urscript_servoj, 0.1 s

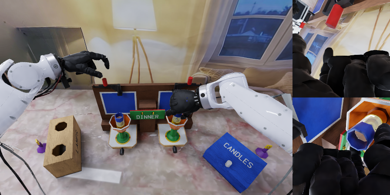R joints -34 -43 30 -85 -82 -51 -15, 501 -118 220, -1 2 -100, -44 -90 -1, 28, tips -16 -129 180, -12 -170 182, -18 -134 104, -4 -136 98, 14 -135 95. L joints 45 -45 -61 -77 1 -24 -32, 570 167 378, -23 -94 -26, 97 -24 0, 38, tips 4 128 197, 6 179 186, 1 131 108, 14 131 99, 30 132 94. Camera 84 -9 723, 71 2 -70, 3 -100 0
servoj([-0.5915, -0.7503, 0.5214, -1.4884, -1.4387, -0.8930, -0.2599]) # right
rq_move(182) # right
set_thumb([-0.016, -0.129, 0.180]) # right
set_index([-0.012, -0.170, 0.182]) # right
set_middle([-0.018, -0.134, 0.104]) # right
set_ring([-0.004, -0.136, 0.098]) # right
set_little([0.014, -0.135, 0.095]) # right
servoj([0.7772, -0.7814, -1.0591, -1.3357, 0.0220, -0.4237, -0.5578]) # left
rq_move(151) # left
set_thumb([0.004, 0.128, 0.197]) # left
set_index([0.006, 0.179, 0.186]) # left
set_middle([0.001, 0.131, 0.108]) # left
set_ring([0.014, 0.131, 0.099]) # left
set_little([0.030, 0.132, 0.094]) # left

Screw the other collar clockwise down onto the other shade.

servoj([-0.6486, -0.7116, 0.5486, -1.6035, -1.2623, -0.7755, 0.0173]) # right
rq_move(255) # right
set_index([-0.013, -0.170, 0.182]) # right
rq_move(153) # left
